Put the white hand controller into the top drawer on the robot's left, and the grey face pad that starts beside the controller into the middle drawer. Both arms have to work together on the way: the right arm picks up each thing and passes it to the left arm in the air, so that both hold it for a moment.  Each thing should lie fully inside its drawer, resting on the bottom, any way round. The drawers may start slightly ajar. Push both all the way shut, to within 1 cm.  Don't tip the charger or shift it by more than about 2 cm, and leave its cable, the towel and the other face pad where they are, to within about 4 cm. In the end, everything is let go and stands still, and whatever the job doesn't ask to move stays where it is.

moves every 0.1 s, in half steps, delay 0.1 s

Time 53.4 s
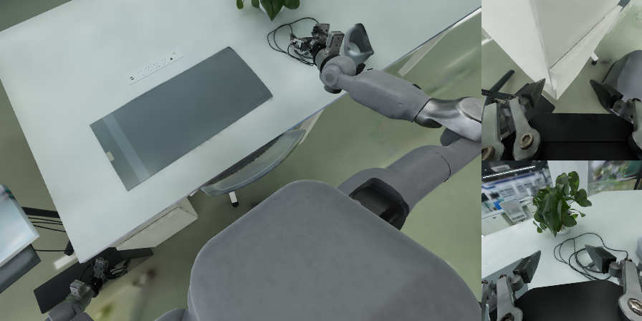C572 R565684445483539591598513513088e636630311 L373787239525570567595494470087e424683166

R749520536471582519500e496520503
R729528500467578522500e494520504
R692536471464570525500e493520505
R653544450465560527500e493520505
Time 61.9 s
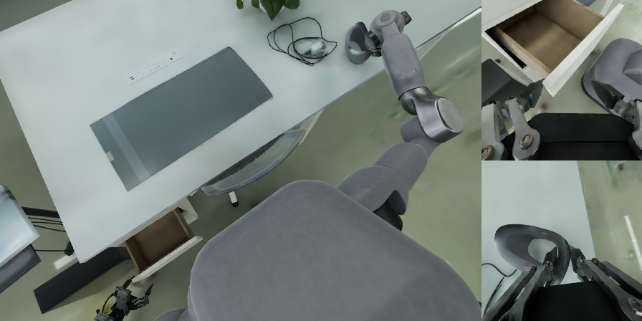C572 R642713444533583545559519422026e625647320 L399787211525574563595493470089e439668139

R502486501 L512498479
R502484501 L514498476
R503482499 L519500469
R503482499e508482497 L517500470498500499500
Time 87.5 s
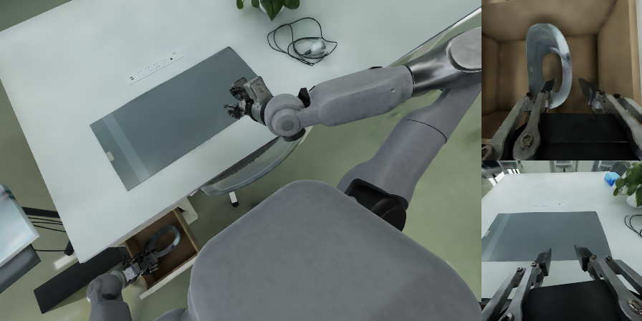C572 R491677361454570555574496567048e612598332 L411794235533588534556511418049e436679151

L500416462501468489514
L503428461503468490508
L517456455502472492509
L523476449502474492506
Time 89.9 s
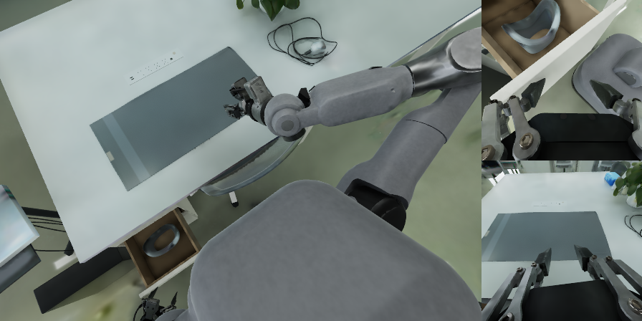C572 R491677361454570555574496567048e612598332 L423790202517578560598493481087e469668130

L457496561506496501500
L458496560506496501500
L458496560506496501500
L459496558507494499500
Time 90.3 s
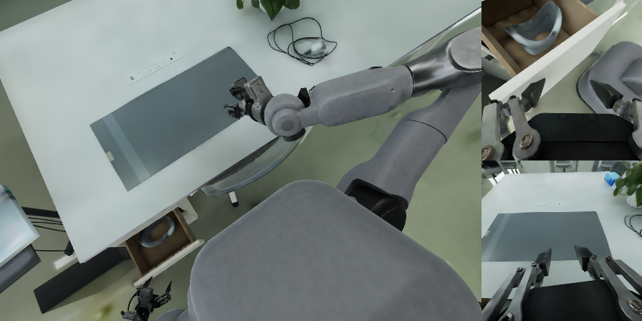C572 R491677361454570555574496567048e612598332 L416790213516576563598494483087e465674134

L459494558507496499500
L459496558506496501500
L458496560506496501500
L458496560506494501500
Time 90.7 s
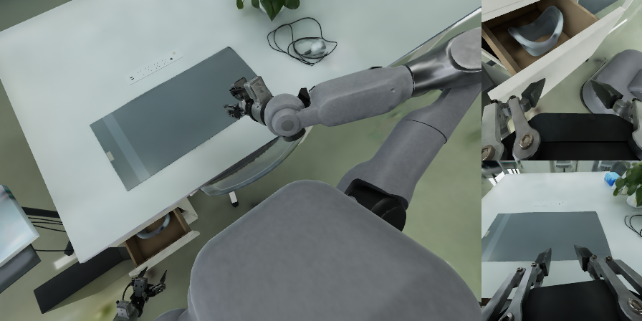C572 R491677361454570555574496567048e612598332 L409790223515573567599494485087e460679139

L459494558506494501500
L459494558506494501500
L459494558507496499500
L458494560507496499500
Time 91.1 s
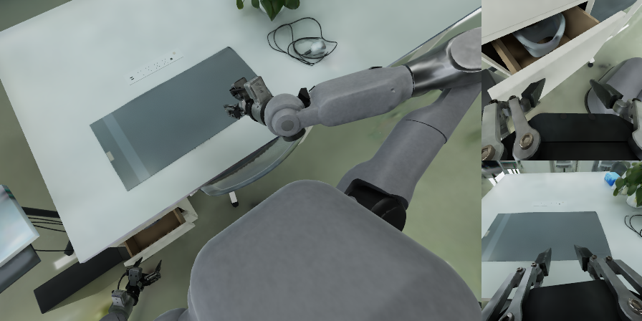C572 R491677361454570555574496567048e612598332 L402790233513571569599494488087e457684145

L459496558504496500500
L459496558504494500500
L460496554506494501500
L464496551506496501500
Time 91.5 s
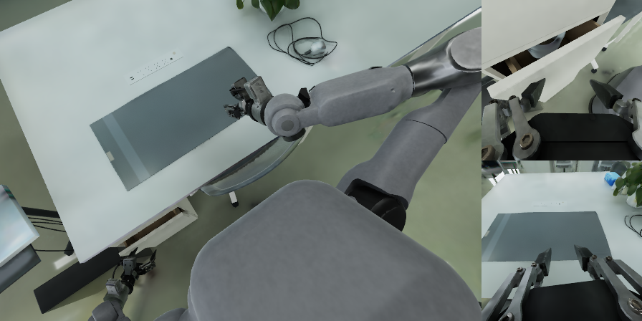C572 R491677361454570555574496567048e612598332 L395790243512569572599493490087e452689152

L468496542
L473496538
L481496526
L485496517
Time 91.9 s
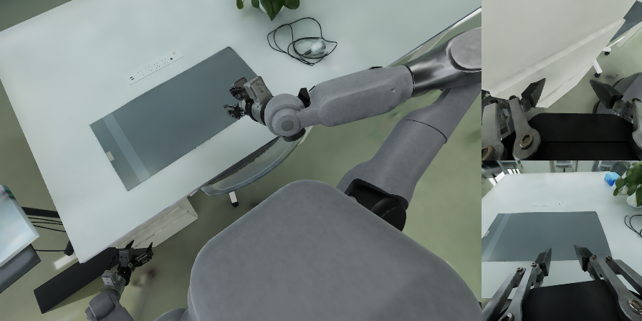C572 R491677361454570555574496567048e612598332 L390790251511567573599494491087e449691157

L492496507
L496494500
L502482477
L508468455
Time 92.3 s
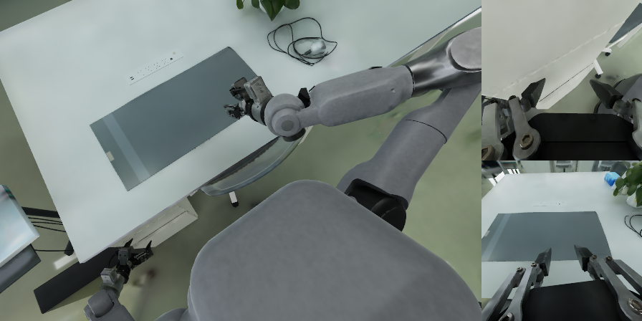C572 R491677361454570555574496567048e612598332 L390789252511567574599494491087e448691157

L516458430
L521450419
L515460432
L512472452
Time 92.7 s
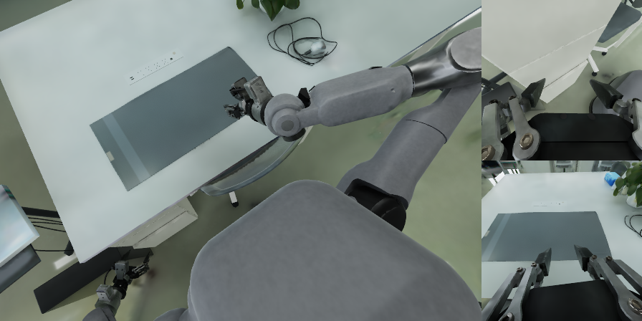C572 R491677361454570555574496567048e612598332 L392781239510567574599494492087e453685147

L505484480
L502494492
hold
hold
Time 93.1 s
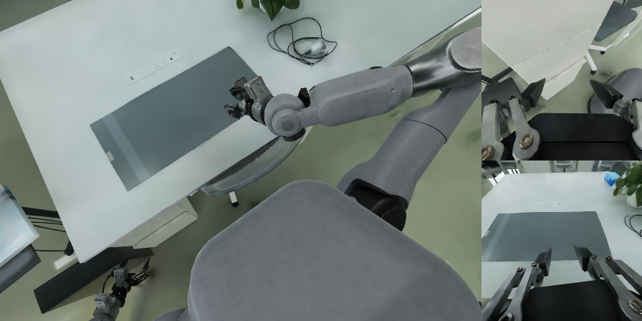C572 R491677361454570555574496567048e612598332 L394779235510567573599494492087e455682143

hold
hold
hold
hold
hold
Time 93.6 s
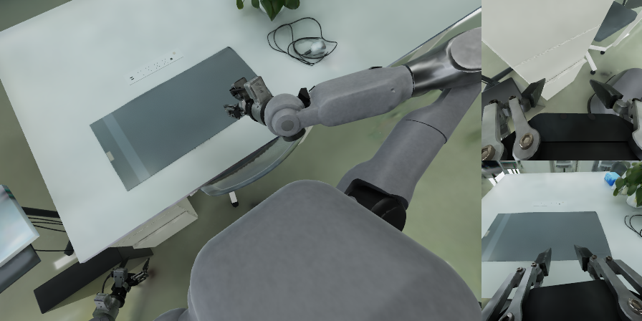C572 R491677361454570555574496567048e612598332 L393778234510567573599494492087e454682143

hold
hold
hold
hold
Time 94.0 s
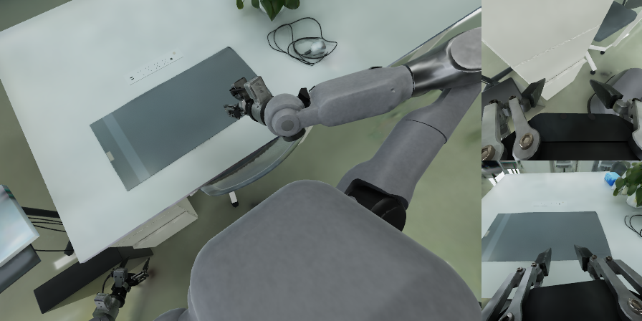C572 R491677361454570555574496567048e612598332 L393778234510567573599494492087e454682143

hold
hold
hold
hold
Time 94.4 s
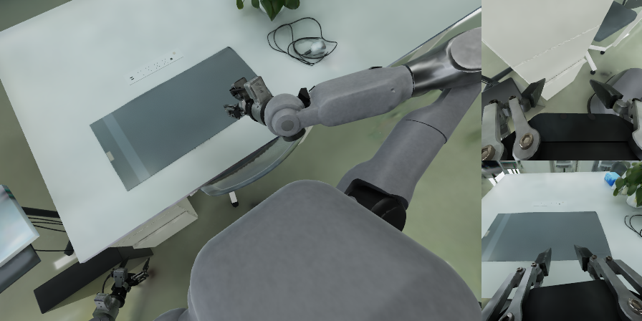C572 R491677361454570555574496567048e612598332 L394778234510567573599494492087e454682143

done
